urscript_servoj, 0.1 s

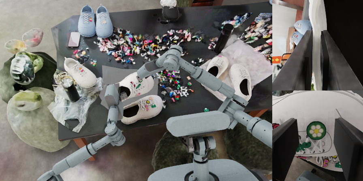R joints 13 106 -140 69 36 -88 -142, 636 57 273, 25 38 -89, 41 -88 -26, 38. L joints -156 -69 155 -118 30 71 11, 623 193 235, 91 -16 -39, -42 -21 -88, 6. Camera 4 190 1244, 50 -8 -86, -16 -99 0
servoj([0.2233, 1.8458, -2.4427, 1.2021, 0.6243, -1.5338, -2.4793]) # right
rq_move(145) # right
servoj([-2.7306, -1.1969, 2.6999, -2.0513, 0.5190, 1.2456, 0.1844]) # left
rq_move(236) # left

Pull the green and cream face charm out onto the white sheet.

servoj([0.2502, 1.8178, -2.5091, 1.1643, 0.6989, -1.4737, -2.4700]) # right
rq_move(143) # right
rq_move(255) # left
